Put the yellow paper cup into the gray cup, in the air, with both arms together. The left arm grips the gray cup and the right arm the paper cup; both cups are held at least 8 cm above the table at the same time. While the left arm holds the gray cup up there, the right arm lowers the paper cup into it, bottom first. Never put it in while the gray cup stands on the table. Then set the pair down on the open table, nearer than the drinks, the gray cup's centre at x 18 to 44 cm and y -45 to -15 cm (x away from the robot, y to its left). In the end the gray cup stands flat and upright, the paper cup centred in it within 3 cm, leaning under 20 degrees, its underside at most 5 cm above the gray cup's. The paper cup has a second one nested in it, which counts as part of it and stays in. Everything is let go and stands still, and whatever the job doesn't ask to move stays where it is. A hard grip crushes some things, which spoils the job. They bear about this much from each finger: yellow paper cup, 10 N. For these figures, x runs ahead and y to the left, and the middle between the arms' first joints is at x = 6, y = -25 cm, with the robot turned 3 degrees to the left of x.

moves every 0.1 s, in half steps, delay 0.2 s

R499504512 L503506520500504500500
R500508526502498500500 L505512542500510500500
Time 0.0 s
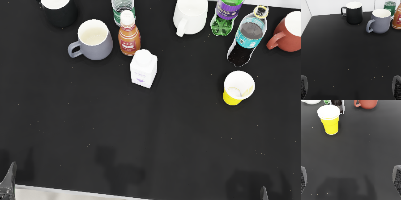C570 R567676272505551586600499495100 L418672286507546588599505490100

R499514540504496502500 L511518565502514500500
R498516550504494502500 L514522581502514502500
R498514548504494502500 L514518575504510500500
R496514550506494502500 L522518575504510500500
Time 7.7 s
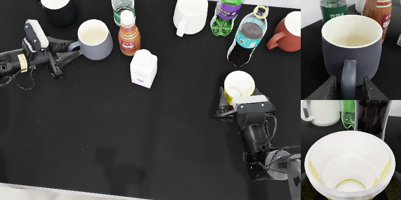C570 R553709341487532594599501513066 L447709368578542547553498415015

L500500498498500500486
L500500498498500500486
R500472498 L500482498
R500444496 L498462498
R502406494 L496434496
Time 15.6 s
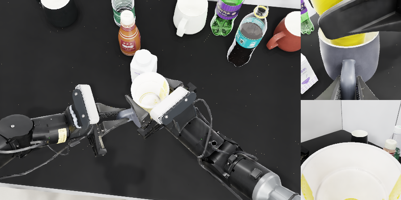C570 R492666323431518570571501570064 L485683312584544532534504406015

R506524496498500498521
R506518498498500498521
R504512498498500498511
R504514498
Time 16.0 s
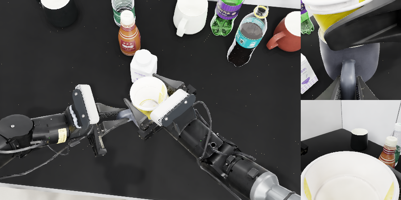C570 R492668323431518570572501570084 L485683312584544532534504406015

R504514498
R504514498
R504512498
R502508498
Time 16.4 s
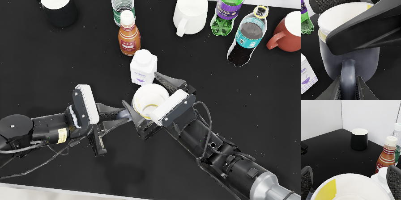C570 R492669323431519570572501570085 L485683312584544532534504406015

R502504498
hold
hold
hold
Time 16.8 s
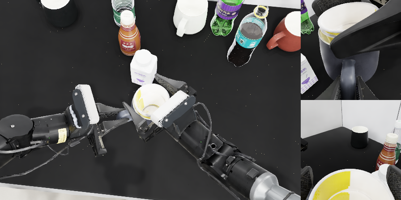C570 R492670323431520570571501570085 L485683312584544532534504406015

hold
R508496493 L500516500
R515496485 L500532500
R526490474 L498558498
R534486465 L498578496
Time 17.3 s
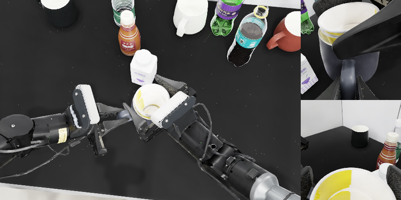C570 R493670322431520570571501570085 L485684313584544532534505406015

R537488463 L500582496
R534492465 L500570496
R528494472 L500552498
R521496480 L502530496502500494490
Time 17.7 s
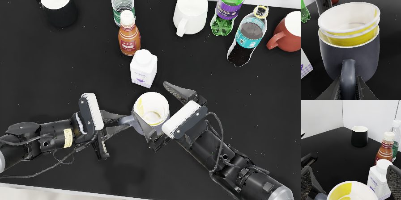C570 R498668316431519570571501570085 L484698312582547532534505406015

R519496483 L502522496501502492490
R517496483 L502518496499502492490
R517496485 L502518494499502492490
R515498487 L501514492499500492490
